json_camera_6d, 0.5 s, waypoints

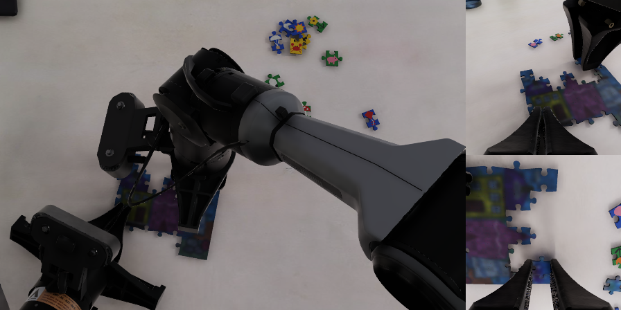R -35 17 850, -5 31 95, 17 -94 31, 16. L -121 67 834, 34 -58 74, 90 43 -8, 2. Camera 831, 6 -31 -95
{"right": {"position": [-0.035, 0.017, 0.850], "rotation": [-0.985, -0.174, 0.006, 0.167, -0.935, 0.312], "gripper": 0.016}, "left": {"position": [-0.121, 0.067, 0.834], "rotation": [0.276, -0.691, -0.668, 0.897, 0.434, -0.079], "gripper": 0.002}}

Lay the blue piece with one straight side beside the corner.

{"right": {"position": [-0.034, 0.018, 0.851], "rotation": [-0.985, -0.173, 0.007, 0.167, -0.935, 0.313], "gripper": 0.031}, "left": {"position": [-0.122, 0.068, 0.836], "rotation": [0.282, -0.696, -0.660, 0.896, 0.438, -0.079], "gripper": 0.001}}
